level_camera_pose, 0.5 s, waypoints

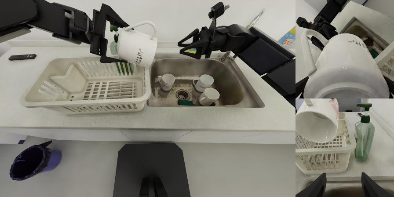R 131 212 352, -98 21 1, 1 0 100, 46. L -66 170 292, 95 33 -2, -26 71 -66, 91. Base. Camera 413, 0 86 51, 100 0 0
R533553338402521501501500600046 L483542323595533498474571434091 B500500500

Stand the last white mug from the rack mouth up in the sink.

R530546334400509501501500600047 L492543322599516500488572432049
